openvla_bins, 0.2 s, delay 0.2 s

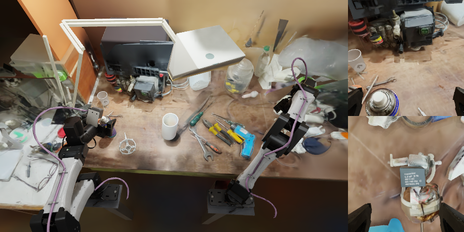R 561 0 990, 18 39 90, 63 66 -41, 65. L -318 10 898, 31 -52 79, 94 29 -17, 89. Camera 986, 1 -55 -84

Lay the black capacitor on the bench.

128 128 128 129 128 127 184 115 125 122 128 125 127 255
